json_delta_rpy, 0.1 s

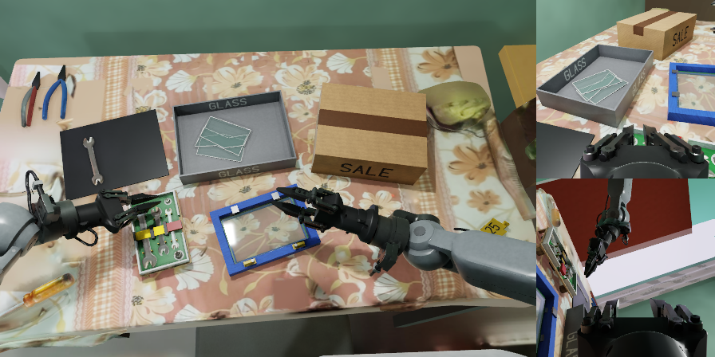R 406 -7 172, 31 94 12, 23 -20 95, 46. L 443 261 83, 41 -74 -53, -88 -48 0, 15. Camera 117 26 916, 41 -1 -91, -4 -100 0

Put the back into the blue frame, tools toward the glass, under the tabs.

{"right": {"position": {"x": 0.2, "y": -6.1, "z": 3.0}, "rotation": {"roll": 1.5, "pitch": -2.0, "yaw": -0.1}}, "left": {"grip": 0.15}}
